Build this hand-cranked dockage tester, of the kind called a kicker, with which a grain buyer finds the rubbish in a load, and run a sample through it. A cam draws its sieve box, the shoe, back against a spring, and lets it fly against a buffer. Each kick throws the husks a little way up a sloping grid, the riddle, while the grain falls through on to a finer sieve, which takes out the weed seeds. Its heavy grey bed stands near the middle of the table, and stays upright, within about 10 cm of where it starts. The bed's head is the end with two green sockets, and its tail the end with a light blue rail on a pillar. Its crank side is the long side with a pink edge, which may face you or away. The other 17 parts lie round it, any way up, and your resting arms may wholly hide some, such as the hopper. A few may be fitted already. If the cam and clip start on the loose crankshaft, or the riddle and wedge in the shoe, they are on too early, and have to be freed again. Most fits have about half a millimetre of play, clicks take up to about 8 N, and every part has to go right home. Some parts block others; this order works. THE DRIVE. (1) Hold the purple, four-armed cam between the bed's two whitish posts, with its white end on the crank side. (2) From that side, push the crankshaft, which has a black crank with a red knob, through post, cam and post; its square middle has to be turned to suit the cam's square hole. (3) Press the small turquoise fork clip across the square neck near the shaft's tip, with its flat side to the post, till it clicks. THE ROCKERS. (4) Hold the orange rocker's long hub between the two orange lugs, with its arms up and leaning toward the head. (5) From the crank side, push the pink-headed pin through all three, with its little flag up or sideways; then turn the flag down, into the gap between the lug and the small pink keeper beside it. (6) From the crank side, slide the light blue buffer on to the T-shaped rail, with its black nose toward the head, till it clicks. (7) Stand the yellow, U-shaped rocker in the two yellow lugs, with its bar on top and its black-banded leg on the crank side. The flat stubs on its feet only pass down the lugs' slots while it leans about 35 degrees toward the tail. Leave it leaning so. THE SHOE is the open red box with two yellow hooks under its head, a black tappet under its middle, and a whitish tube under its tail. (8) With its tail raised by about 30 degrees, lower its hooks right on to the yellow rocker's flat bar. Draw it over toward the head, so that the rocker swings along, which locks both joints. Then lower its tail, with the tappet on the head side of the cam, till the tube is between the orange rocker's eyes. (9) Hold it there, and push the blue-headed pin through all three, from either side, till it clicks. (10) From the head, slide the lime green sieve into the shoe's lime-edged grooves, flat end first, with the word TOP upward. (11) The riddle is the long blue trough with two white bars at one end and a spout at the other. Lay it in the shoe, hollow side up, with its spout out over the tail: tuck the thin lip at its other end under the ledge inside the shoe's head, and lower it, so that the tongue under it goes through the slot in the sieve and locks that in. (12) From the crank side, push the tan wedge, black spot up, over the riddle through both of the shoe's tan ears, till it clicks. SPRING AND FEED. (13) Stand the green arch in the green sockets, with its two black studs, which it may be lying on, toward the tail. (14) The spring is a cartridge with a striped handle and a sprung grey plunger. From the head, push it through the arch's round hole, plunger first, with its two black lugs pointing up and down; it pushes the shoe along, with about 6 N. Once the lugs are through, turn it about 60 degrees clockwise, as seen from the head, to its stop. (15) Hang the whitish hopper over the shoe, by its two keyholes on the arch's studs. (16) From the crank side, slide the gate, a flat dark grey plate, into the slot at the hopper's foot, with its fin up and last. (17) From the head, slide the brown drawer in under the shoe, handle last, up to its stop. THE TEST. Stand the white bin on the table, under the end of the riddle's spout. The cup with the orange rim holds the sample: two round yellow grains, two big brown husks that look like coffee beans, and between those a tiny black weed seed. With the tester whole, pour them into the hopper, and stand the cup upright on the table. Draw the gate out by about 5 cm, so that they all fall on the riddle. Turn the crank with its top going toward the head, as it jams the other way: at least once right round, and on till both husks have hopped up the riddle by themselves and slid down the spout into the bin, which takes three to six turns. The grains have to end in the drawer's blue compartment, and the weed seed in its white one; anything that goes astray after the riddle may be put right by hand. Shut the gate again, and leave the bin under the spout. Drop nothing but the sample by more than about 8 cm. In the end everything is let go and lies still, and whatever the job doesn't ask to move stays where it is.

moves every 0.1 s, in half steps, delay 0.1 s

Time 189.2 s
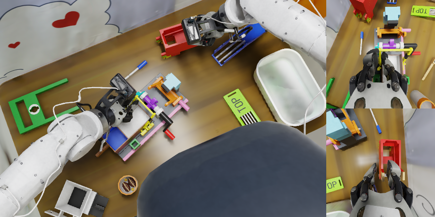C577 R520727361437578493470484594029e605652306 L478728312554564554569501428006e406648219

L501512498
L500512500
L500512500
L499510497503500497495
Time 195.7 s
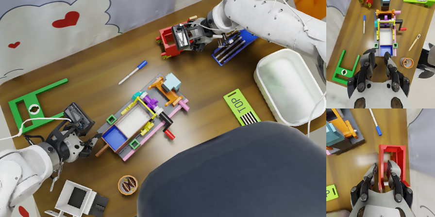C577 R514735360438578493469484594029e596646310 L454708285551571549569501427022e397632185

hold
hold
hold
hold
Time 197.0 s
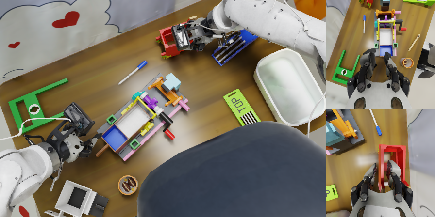C577 R514735360438578493469484594029e596646310 L454708285551571549569501427022e397632185

hold
hold
hold
hold
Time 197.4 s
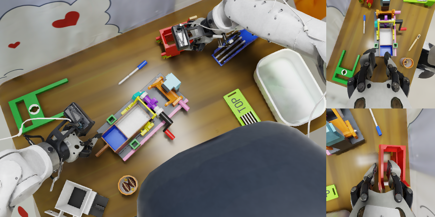C577 R514735360438578493469484594029e596646310 L454708285551571549569501427022e397632185

hold
R500500500500500500471
R500500500500500500471
R500500500500500500485
R500500500500500500494
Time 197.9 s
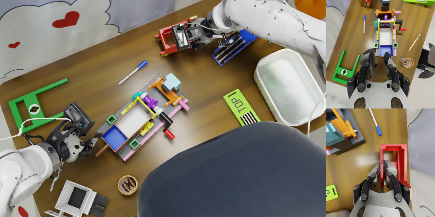C577 R514735360438578493469484594007e596646310 L454708285551571549569501427022e397632185

R500500500500500500494
R500500500500500500494
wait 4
R499478497
R498456495
R492424488502496496494
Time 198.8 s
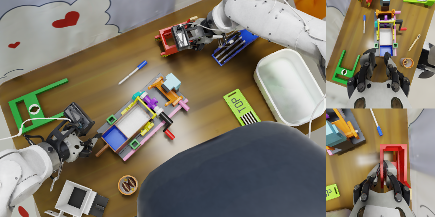C577 R514733359439579493469485594007e597644310 L454708285551571549569501427022e397632185

R488408476503492493494
R479394463505490493494
R480394455506490492494
R480396450506488490494
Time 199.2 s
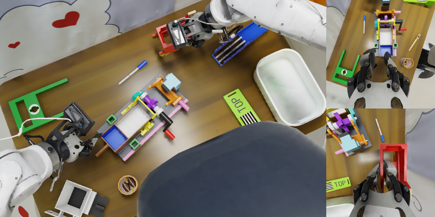C577 R512715352444582491464486592007e602635310 L454708285551571549569501427022e397632185

R480402448505486487494
R478430443505486487494
R477456441508486486494
R482474445505488487494
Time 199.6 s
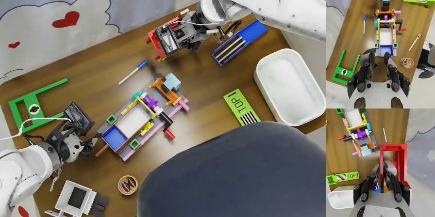C577 R508699341453588489455487588007e603625309 L454708285551571549569501427022e397632185

R478484443505486487494
R478494439507486483494
R475498429505484483494
R485498457503490488494
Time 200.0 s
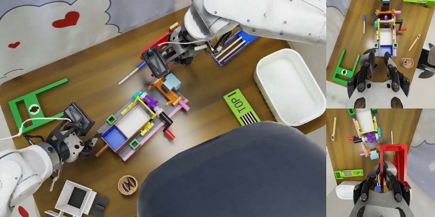C577 R504697329464593489445489583007e598619310 L454708285551571549569501427022e397632185

R485498457505490489494
R482500445506488485494
R475498429504484484494
R485500459505490489494
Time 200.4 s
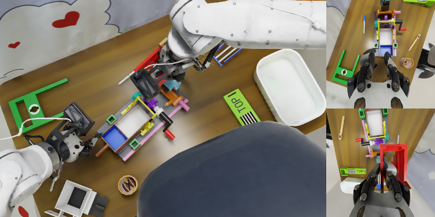C577 R500696318474596489438492578007e590615311 L454708285551571549569501427022e397632185

R488504467504492491494
R490508466504494491494
R490508461501492492494
R493506471500494494494
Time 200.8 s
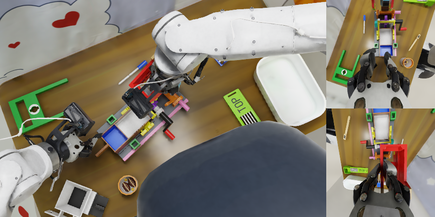C577 R498697311481598490434495575007e584613311 L454708285551571549569501427022e397632185

R493504480502496494494
R495502485
R498504488
R498508490501498498494
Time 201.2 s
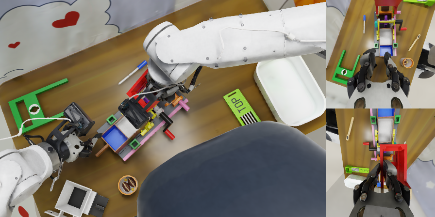C577 R496698306485598490431497573007e580612311 L454708285551570549569501427022e397632185

R498510490
R498510488
R498510488501498498494
R499508491
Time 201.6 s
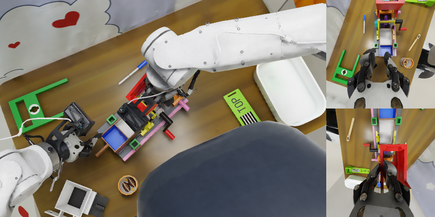C577 R495700304485598490431497572007e578612311 L454708285551570549569501427022e397632185

R502504496
hold
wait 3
R501508503
R501514503501502498494
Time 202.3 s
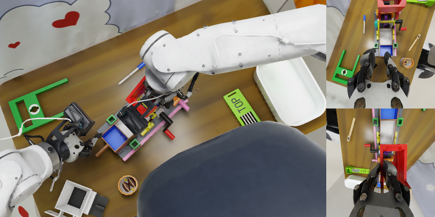C577 R495700303486599490430497571007e577612311 L454708285551570549569501427022e397632185

R502510501
R500510500
R500512500
R498512499
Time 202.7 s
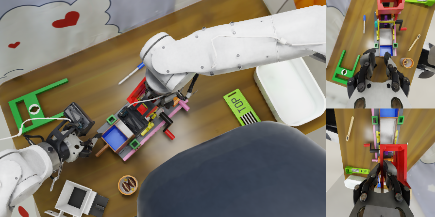C577 R496702304487599491430497572007e577613311 L454708285551570549569501427022e397632185

R498512499
R498512499
R500512500
R498510499
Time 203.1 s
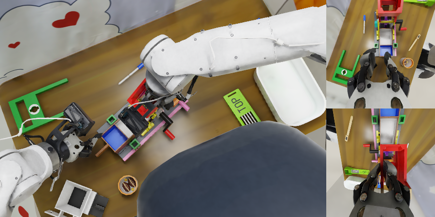C577 R496705304487599491430497572007e576614312 L454708285551570549569501427022e397632185

R500512500
R500514500
R500512500
R500512500
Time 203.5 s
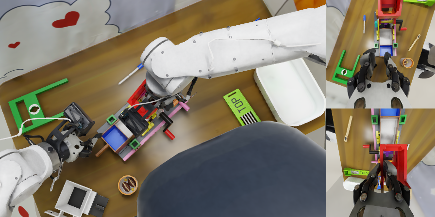C577 R496707303487599491430497572007e576615312 L454708285551570549569501427022e397632185

R501514503
R502510501
R500504500
hold
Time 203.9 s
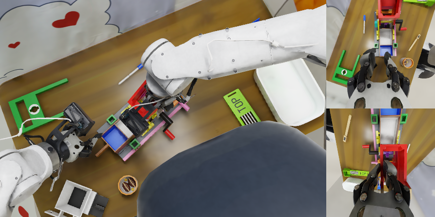C577 R496709303487599491430497572007e576616312 L454708285551570549569501427022e397632185

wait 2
R492496492497500501494
R485488485496500505494
R476486479493500506494
R474486474492500508494
R473490471492500510494
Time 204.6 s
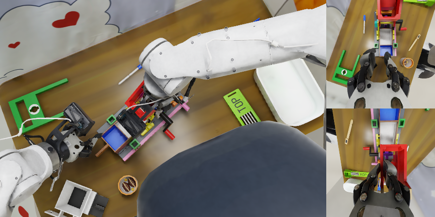C577 R493707302485598489431497572008e575616312 L454708285551570549569501427022e397632185

R473494471492500510494
R474504474489500511494
R476512475486500514494
R485514483487500510494
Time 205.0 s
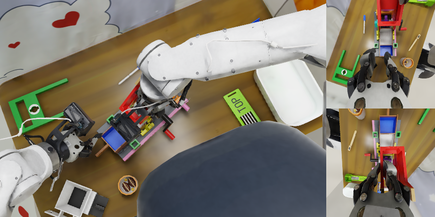C577 R488705297477596483431496572008e575617312 L454708285551570549569501427022e397632185

R500500500500500500494
R500500500500500500494
R493500495
R495500496
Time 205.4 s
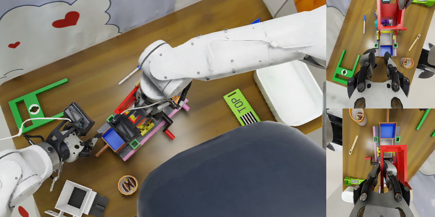C577 R487706295475595480431497572008e576619312 L454708285551570549569501427022e397632185

R497496501
hold
hold
R494500498497500503494
R493504497495502507494
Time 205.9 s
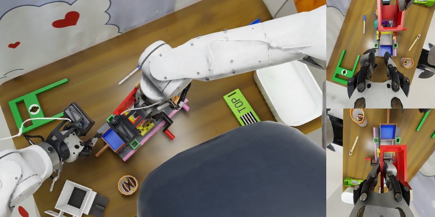C577 R486706295474594479431497572008e576620313 L454708285551570549569501427022e397632185

R493506495495502507494
R493506495493500506494
R493506495493500506494
R495506496493500506494
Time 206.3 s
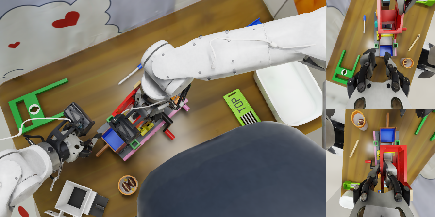C577 R485708293470592475431497572008e577622313 L454708285551570549569501427022e397632185

R495506496494500508494
R495508496494502508494
R493508495493502506494
R493510495493500506494
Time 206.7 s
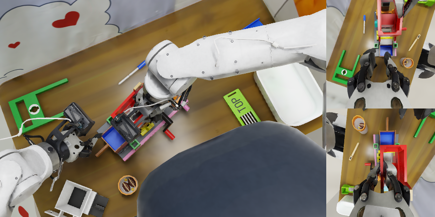C577 R484709293466590472431497572008e579625313 L454708285551570549569501427022e397632185

R495510496493500506494
R495510496493500506494
R496506498
hold
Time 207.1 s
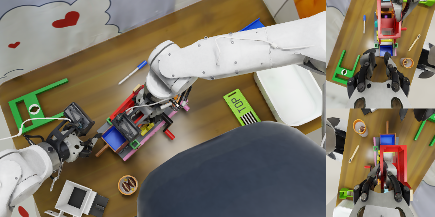C577 R483712292463587468431497572008e580628314 L454708285551570549569501427022e397632185

hold
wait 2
R502500501498500504494
R504500502495500507494
R503502503492500508494
